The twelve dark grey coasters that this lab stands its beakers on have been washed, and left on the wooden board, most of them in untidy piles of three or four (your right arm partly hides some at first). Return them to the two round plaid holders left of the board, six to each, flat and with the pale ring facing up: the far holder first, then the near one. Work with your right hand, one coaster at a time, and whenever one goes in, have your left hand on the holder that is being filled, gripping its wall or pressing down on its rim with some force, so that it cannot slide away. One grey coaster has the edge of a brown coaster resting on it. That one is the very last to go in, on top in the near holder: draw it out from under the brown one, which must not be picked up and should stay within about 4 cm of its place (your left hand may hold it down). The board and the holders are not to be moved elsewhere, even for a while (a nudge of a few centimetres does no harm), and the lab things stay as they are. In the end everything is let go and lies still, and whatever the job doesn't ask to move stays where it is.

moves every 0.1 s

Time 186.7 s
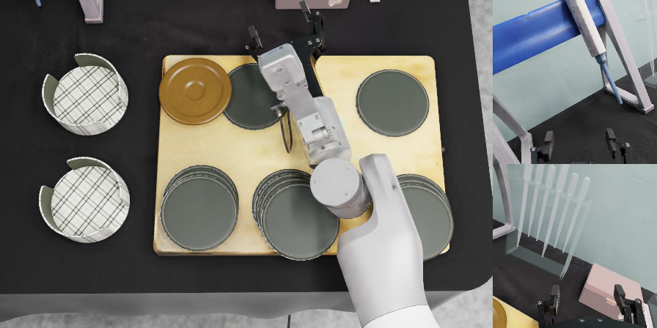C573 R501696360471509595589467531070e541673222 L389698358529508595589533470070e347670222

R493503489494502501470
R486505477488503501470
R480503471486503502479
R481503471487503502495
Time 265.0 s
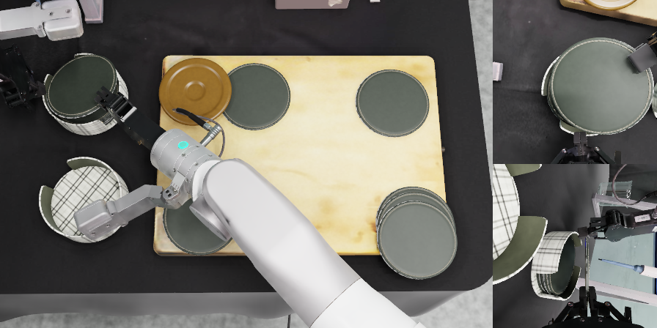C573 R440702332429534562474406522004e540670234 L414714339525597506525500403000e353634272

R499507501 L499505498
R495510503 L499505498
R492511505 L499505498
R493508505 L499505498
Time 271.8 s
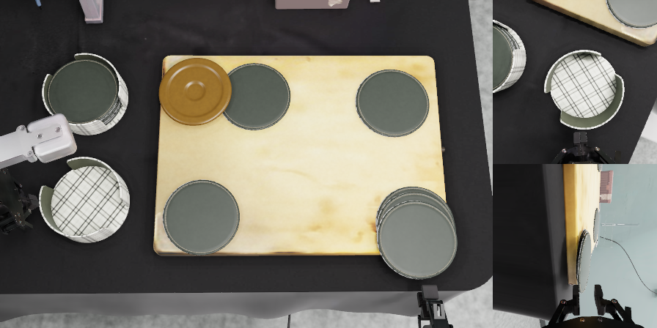C573 R549711269499526596499404526020e574618208 L418708296524597511541500409000e333624260

R499510511 L500507500
R500506517 L499510499
R500502519 L499510498e504490507
R500499516 L500508499e504487508
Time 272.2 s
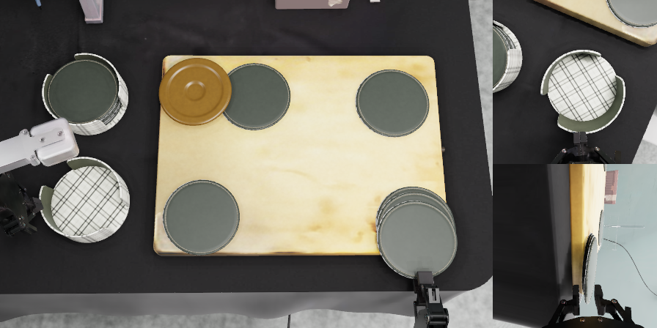C573 R549714275499527596499404527020e574620205 L419711296525596510541499409000e333623261

R500498511 L497506502
R500495506 L499505501
R500492504 L499504500
R498488504 L500504500e504491506
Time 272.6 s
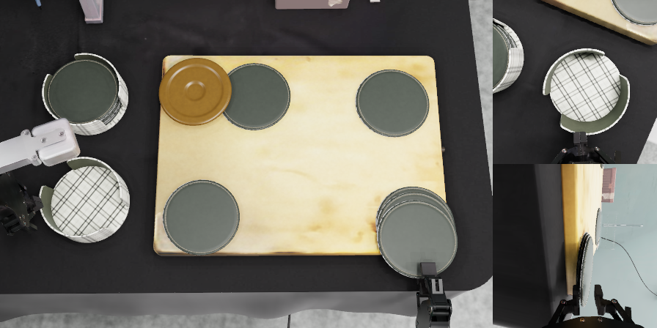C573 R549712277499526596499404526020e574619207 L418713296524596511541499409000e334621262

R497487504 L500505499e504489507
R496489505500500501481 L498503501
R497492504500500501481 L498503500
R497490504500500500489 L499503500
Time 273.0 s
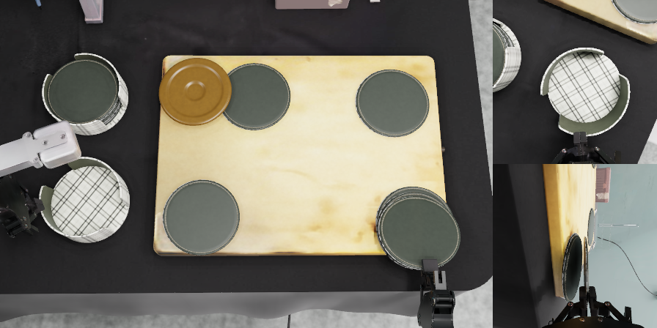C573 R549707279500526597499403526004e574615212 L418714296524596511541500409000e335619263

R497487503 L499503500e503493504
R482489506500496500500 L499503499e504491505
R468493508499492500500 L498504499
R463494509498490501498 L498504499
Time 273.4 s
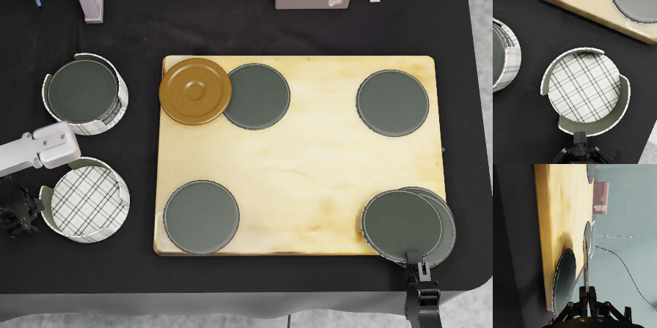C573 R542705281493528596497404528004e574612216 L418714296525596511541500409000e335616264

R462494508499490501498 L499504499
R461495507499490500498 L499504499
R462496506499490501498 L499503499e504494504
R462495505499490501498 L499503499e504492505
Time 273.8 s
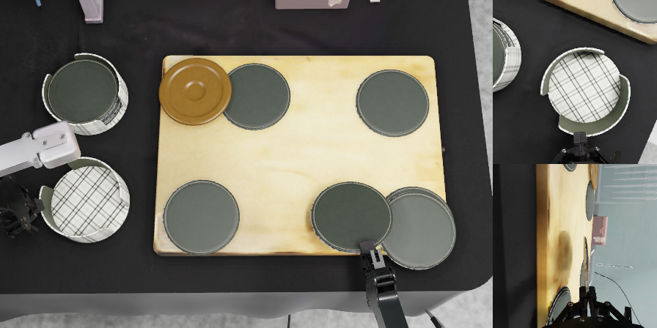C573 R527703284478530593492405529004e574612216 L418714296524596511542500409000e335615265

R462496505499491500498 L498504500
R461495505499491500498 L498504499
R462495506499491501498 L499504499
R462495506499490501498 L499504499
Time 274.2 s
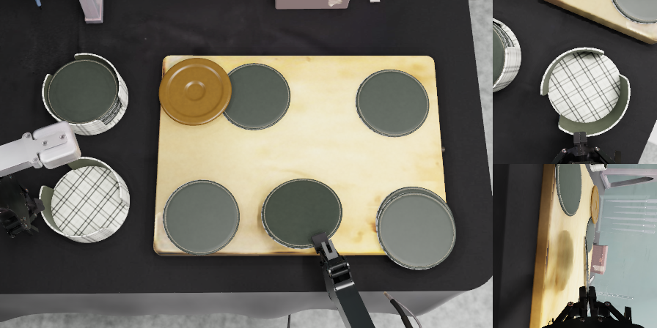C573 R512703285465533588487406531004e574614213 L418714296524596511541500409000e336614265

R462494506499490500498 L499503499
R462493506499491500498 L499503499e504495504
R462492507499491501498 L499504499e504494504
R462492508500491501498 L498504499
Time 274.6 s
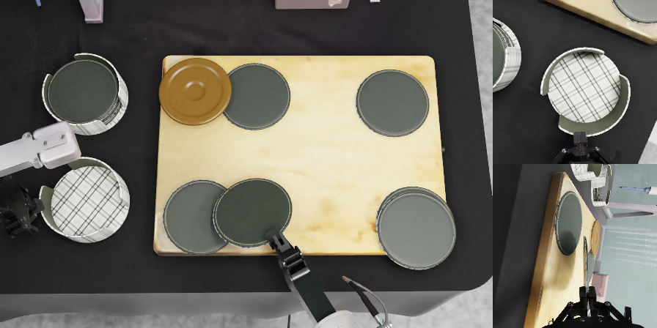C573 R497703287453537580481407532004e574620207 L418714296524596511541500409000e336613266

R462492509500491501498 L499504499
R462491509500491501498e495527489 L499504499
R462491508500490501498e494527495 L499504499
R461491507501490500498 L499503499
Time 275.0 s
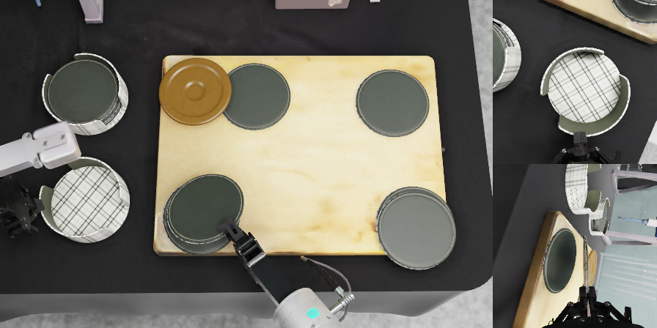C573 R482702289442539572475408530004e571632201 L418714296524596511541500409000e336612266

R461491508501491500498 L499503499
R460491507500490501498 L499504499
R460491508500490501498 L499504499
R462493508500491500498 L499504499e503496503
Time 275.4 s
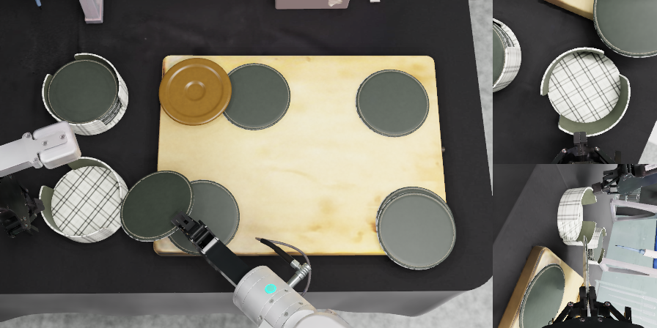C573 R467701291433541562470409528004e567644201 L418714296524596511541500409000e337612266

R462493508500491500498 L499504499e504495504
R477493506501494500498 L498503499
R480494506501495500498 L498503499
R477498504500494499498 L499504499
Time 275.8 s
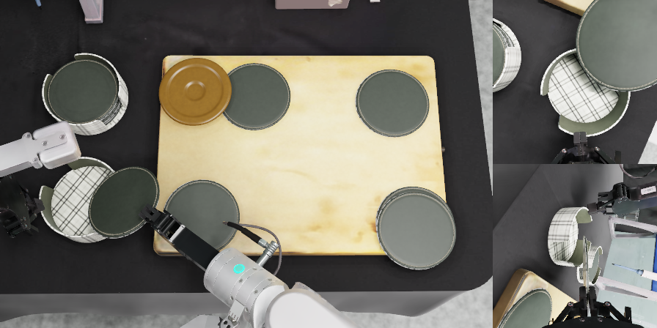C573 R457700292428543555466410526004e562653205 L418714296524596511541500409000e337611266

R475496505500494500498 L499504499
R485496504500497501498 L499504499
R488497503500497501498 L499504499
R488499502500497500498 L499504499
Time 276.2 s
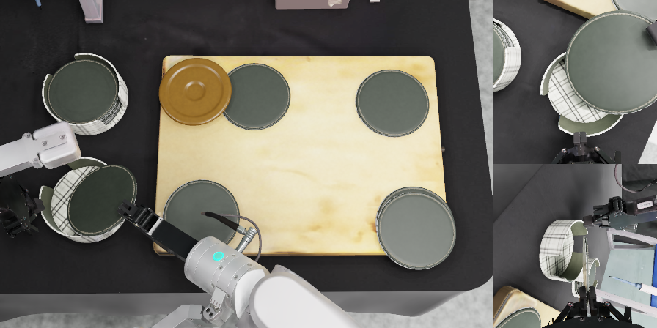C573 R451700293425543550464410524004e558658208 L418714296524596511541500409000e337611267

R488498503500497500498 L499504499
R489497502 L499504499
R490498502500498500498 L499504499
R491498501501497500498 L499504499
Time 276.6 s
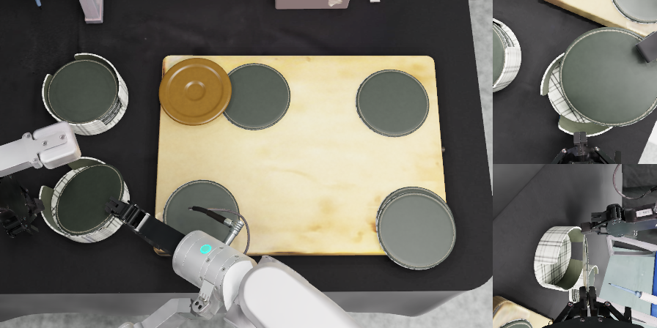C573 R447700294424544547463410523003e556661211 L418714296524596511541500409000e337611267

R491498502 L499504499
R491498502500498500498 L499504499
R494498501 L499504499
R497498502 L498504499
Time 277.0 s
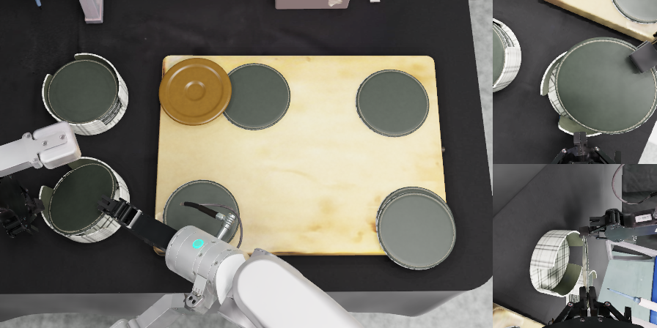C573 R445700294423544546462410522003e555663212 L418714296524596511541500409000e337611267

R498499501 L499504499
R498499500 L499504499
R499498500 L499504499
R499498500 L499504499
L499504499
L499504499
L499504499
L498504499
L499504499
L499503499
L499504499
L499504499
L498504499
R499503502 L499504499
R499505503 L499505498
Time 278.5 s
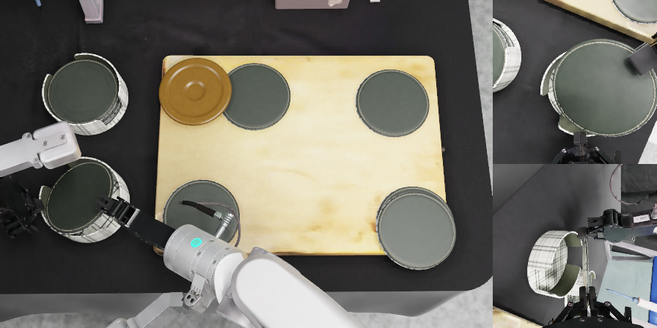C573 R444699295422544546462410522004e554663213 L418714296524596511541500409000e337611267

R498516504 L499505499
R496524504 L499505499
R496524503 L499505498
R496518502 L499505498
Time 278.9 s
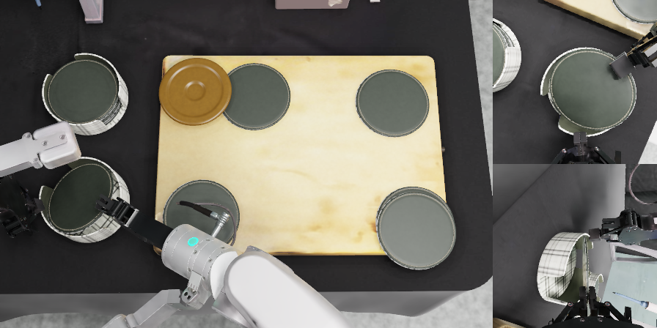C573 R442706296422544546462410522004e551666213 L418714296524596511541500409000e337611267

R497512502 L499505499
R498509502 L499505499
R499507501500500500518 L499505498
R500507500500500500518 L499505498
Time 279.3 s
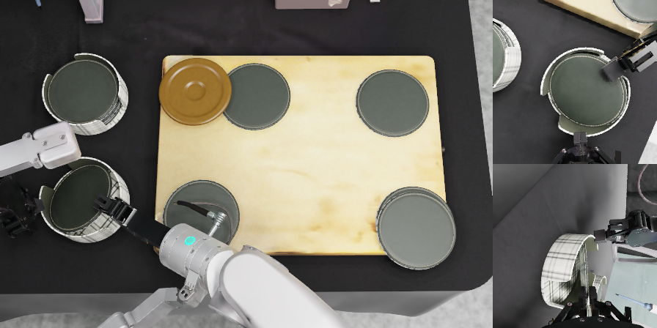C573 R441709297422543546462410521011e550667214 L418714296524596511541500409000e337611267

R503507499499500500514 L499505499
R505506498 L499505499
R511504495 L499505498
R516502492 L499505498
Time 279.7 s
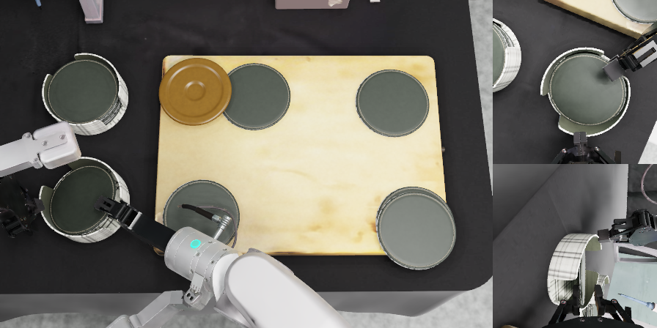C573 R443710296422543545463410522019e552666212 L418714296524596511541500409000e337611267

R518491490 L499505499
R518482490 L499505499
R527488492501505500500 L499505498
R534499493501509500500 L499505498
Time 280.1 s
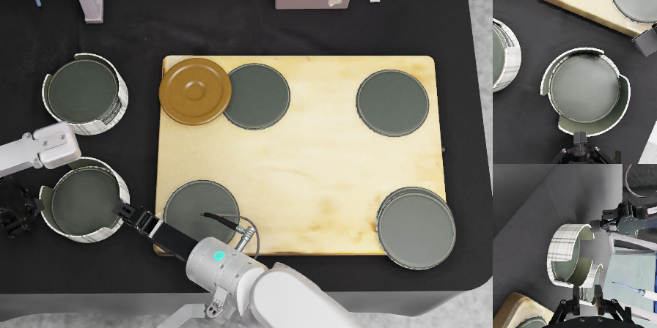C573 R452704292424542549465409523019e559658208 L418714296524596511541500409000e337611267

R537507490500510500500 L499505499
R537506491500510500500 L499505499
R537506491500510500500 L499505498
R537506491500510500500 L499505498
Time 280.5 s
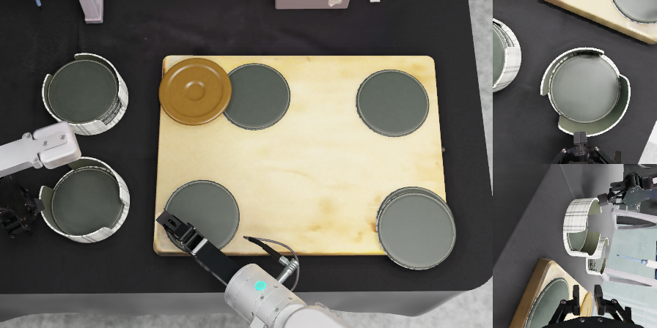C573 R466705290431540561470408526019e565647202 L418714296524596511541500409000e337611267

R537506490500509500500 L499505499
R537506490501509500500 L499505499
R537506491501510500500 L500502499
R536507490500510500500 L500500500
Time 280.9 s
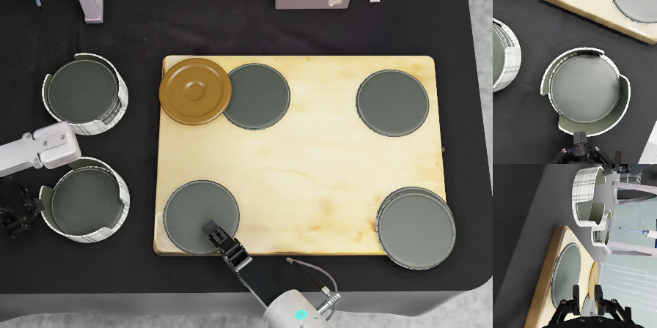C573 R481706287441537571476407528019e570635200 L418714296524596511541500409000e337611267

R536506490500509500500
R536506490500509500500
R537507491500510500500 Le503496503
R538508491500510499500 Le503496503
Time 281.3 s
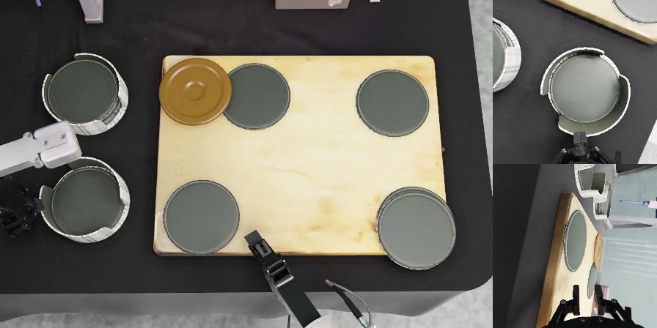C573 R495707284451535580482406530019e573626202 L418714296524596511541500409000e338610267

R537507490501509499500
R537507490501509499500
R538507491500510499500
R537506492500510499500
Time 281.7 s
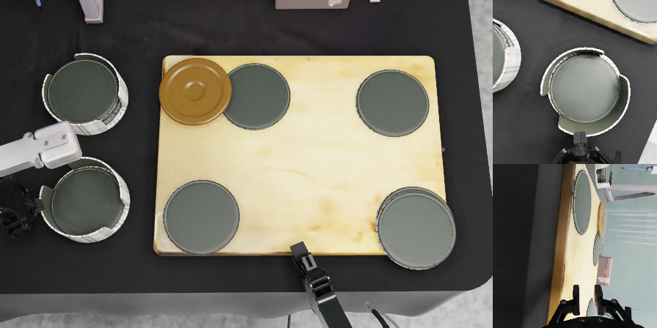C573 R509708281463533587488406531019e574620206 L418714296524597511541500409000e338610267

R536506491501509499500
R537506491501509499500
R538507490500509499500
R537506491501509499500
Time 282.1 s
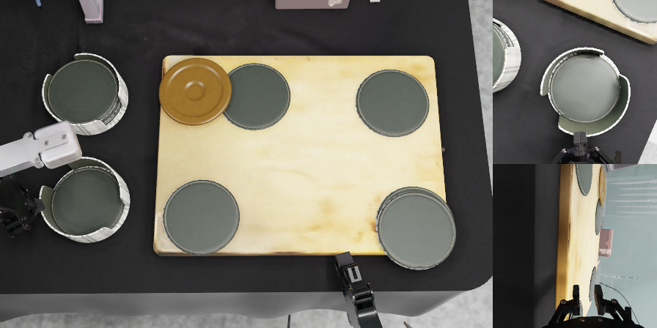C573 R524709278476531592493405530019e574618208 L418714296524597511541500409000e338610267

R536506491501509499500
R537506491501510499500
R522505493500505499500
R519504494500504499500
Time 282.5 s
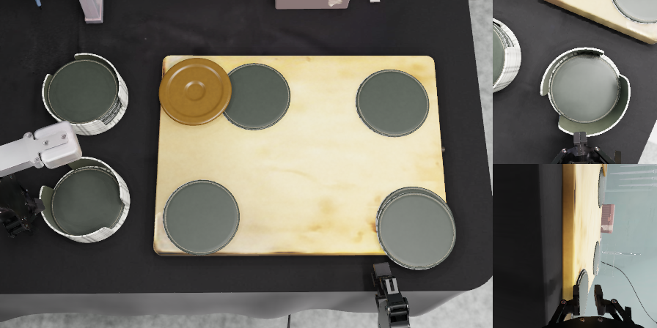C573 R535710276486529595496404529019e574618208 L418714296524597511541500409000e338610267

R522502495501506500500
R523503494500506499500
R514503496500503499500
R511503496500502500500
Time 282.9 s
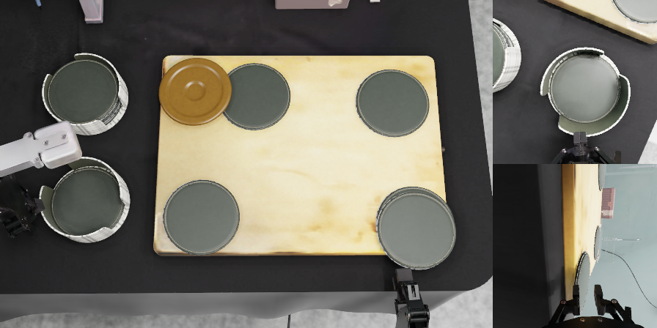C573 R541710274493528596498404528019e574618208 L418714296524597511541500409000e338610267

R513502497500503500500
R513502496500503499500
R510502497
R509502497500502499500
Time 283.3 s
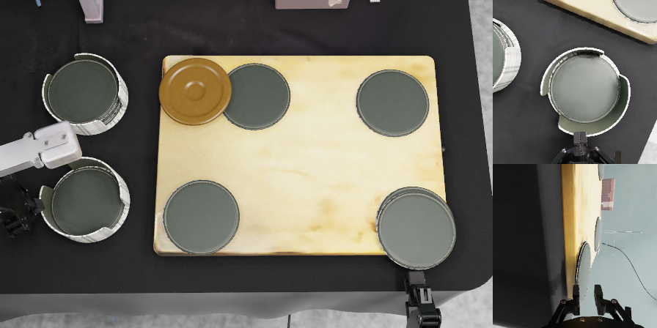C573 R545711273496528596499404528019e574618208 L418714296524597511541500409000e338610267

R510502498
R509502497500502499500
R509502497500502500500
R506501498
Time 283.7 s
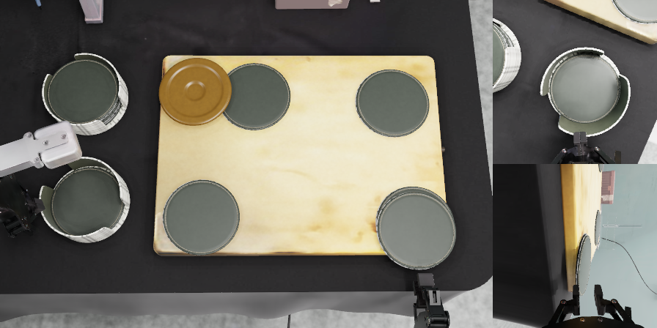C573 R548711273499527596500404527019e574618208 L418714296524597511541500409000e338610267

R504501498
R502501499
R502501499
R502501499
R502501499
hold
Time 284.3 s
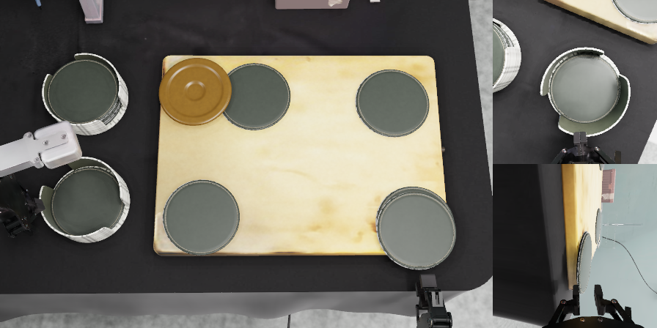C573 R549711273499527596500404527019e574618207 L418714296524597511541500409000e338610267

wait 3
R500505505
R500510511
R501506517
R501502520
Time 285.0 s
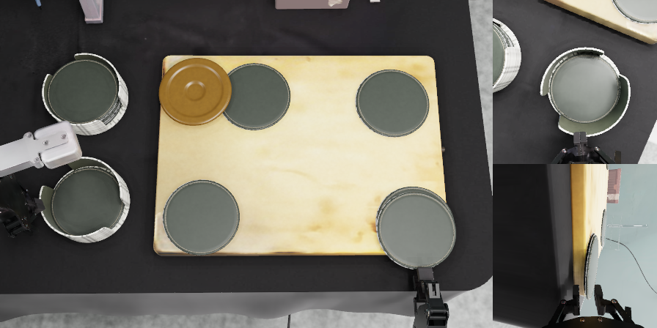C573 R549715276499529596500404529019e574620204 L418714296524597511541500409000e338610267

R499499516
R500498512
R500495507
R500491505
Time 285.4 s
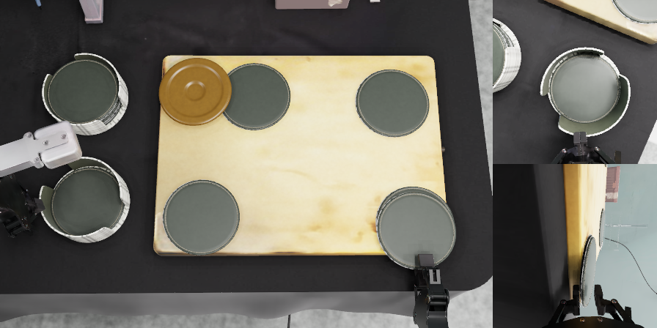C573 R549714280500528596500404528019e574620205 L418714296524597511541500409000e338610267

R498487504
R497486504
R496489505500499500481
R496492505500500500481
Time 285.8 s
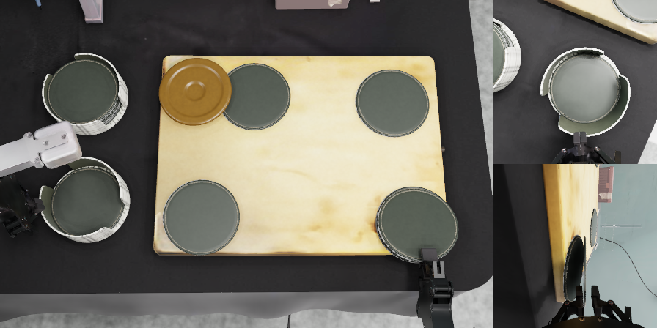C573 R549709282500527596500404527008e574615212 L418714296524597511541500409000e338610267

R497490504500500500489
R497486504
R482488504499495500500
R467492503498491500500
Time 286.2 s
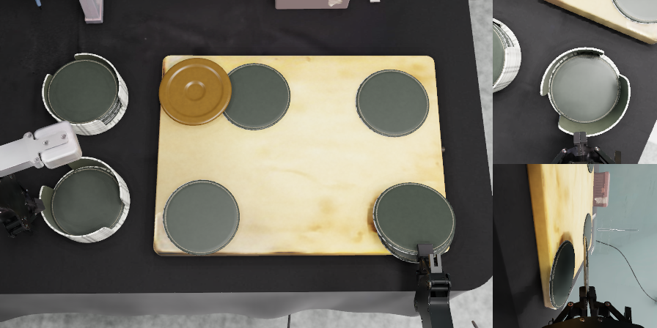C573 R545705283496528596498404528004e573611218 L418714296524597511541500409000e338610267

R461495504499490500498
R461495505499490501498
R462496504499490501498
R461496504499490500498e501503492
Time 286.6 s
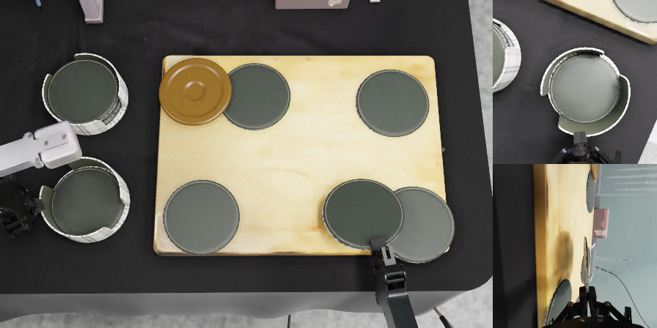C573 R530704285481531593493405530003e573611219 L418714296524597511541500409000e338610267

R462496505499490500498e502505489
R463495506500491501498
R463495506500491501498
R463494506500491501498
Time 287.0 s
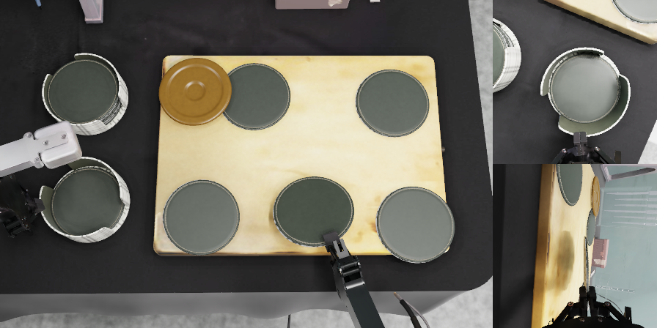C573 R515704286468533589488405530003e574614214 L418714296524597511541500409000e338610267

R462494506499491501498
R462494506499491501498
R462493507500491501498
R463493507500491500498
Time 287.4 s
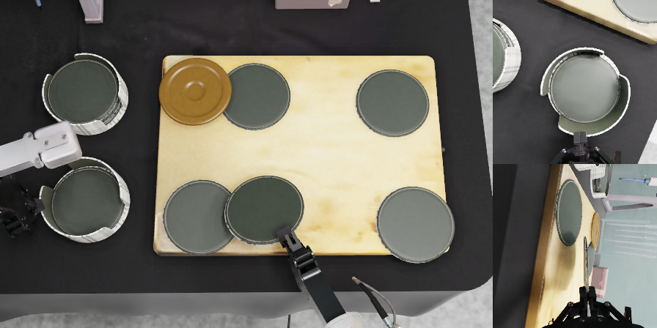C573 R500704287456536582483407531003e574620207 L418714296524597511541500409000e338610267

R463492508501491501498
R462491508501490501498
R463493507500491501498
R462491507500491501498
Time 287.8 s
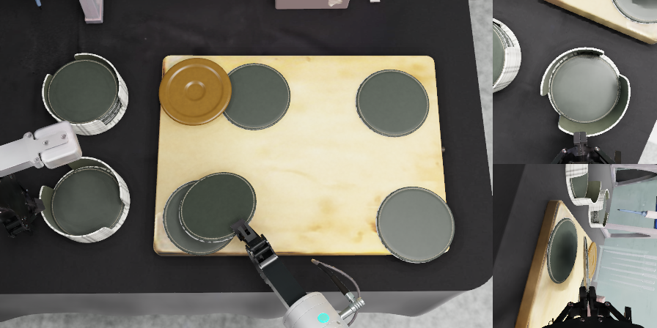C573 R486703289445537574477407530003e571631200 L418714296524597511541500409000e338610267

R461491507500491501498
R461491507501490500498
R461491507501490501498
R461492507500490501498
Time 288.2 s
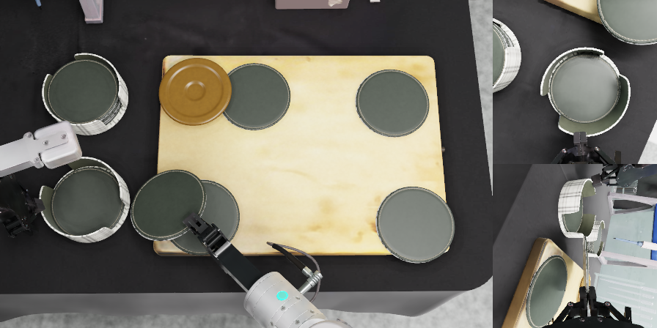C573 R470702290434539565473408527003e567643200 L418714296524597511541500409000e338610267

R463494508500491500498
R463493508501491500498
R477494506501494500498
R480495506501495500498
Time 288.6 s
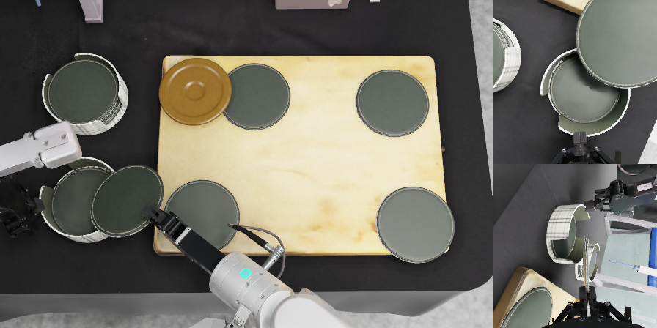C573 R459700292428540557469408524003e562653203 L418714296524597511541500409000e338610267

R478498504500494499498
R476496504500494500498
R486496504501497501498
R489498504501498501498
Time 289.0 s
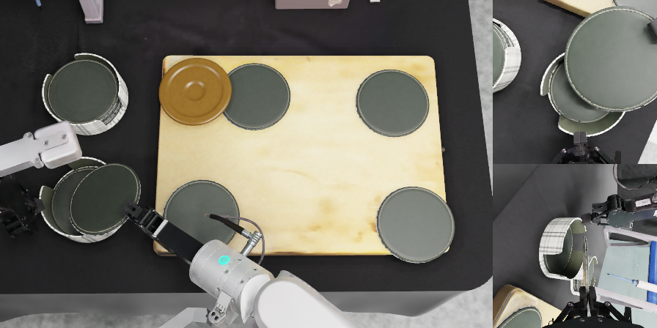C573 R452700293424540552467408523003e559658207 L418714296524597511541500409000e338610267

R488500502500497500498
R488499502500497500498
R490498503500497500498
R491499503
